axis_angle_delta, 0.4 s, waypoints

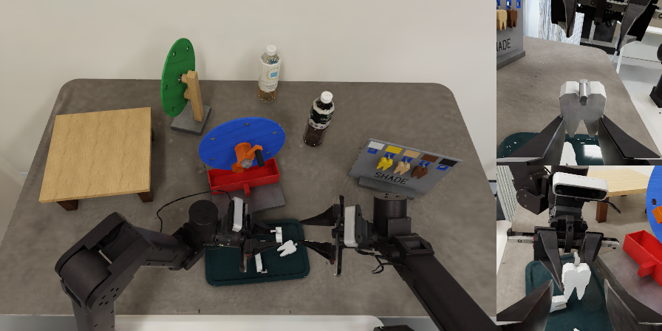R 234 -127 172, 17 94 -30, 98 -18 0, 42. L 236 -72 115, -4 -99 -13, -98 2 17, 25. Camera 1 3 873, 50 -1 -87, 0 -100 1

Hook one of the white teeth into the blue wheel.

right position: 0.0 0.0 0.0; gripper: 4.2
left position: 0.4 -1.0 1.3; rotation: -0.54 -0.63 -0.56 12.7; gripper: 1.2
